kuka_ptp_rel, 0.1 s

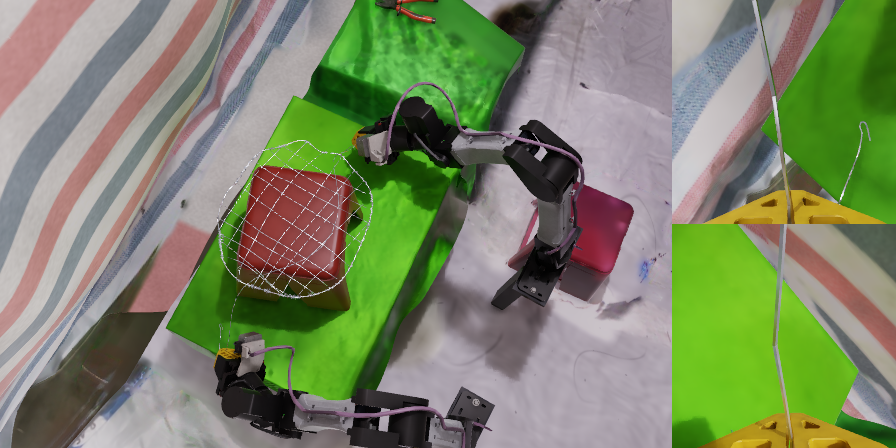R joints -8 110 57 24 -26 -56, 505 -226 107, 84 32 -44, 54 -58 60, 1. L joints 22 116 63 22 36 61, 508 330 96, 86 -29 -43, -51 -62 -60, 0. Camera 212 365 1583, 15 -26 -95, -86 -50 0

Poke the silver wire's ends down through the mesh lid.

R: PTP_REL {A1 0.01, A2 -0.14, A3 -0.08, A4 0.08, A5 0.68, A6 -0.36}
R: GRIP(0.0)
L: PTP_REL {A1 0.06, A2 0.03, A3 0.23, A4 -0.08, A5 -0.49, A6 0.38}
L: GRIP(0.0)
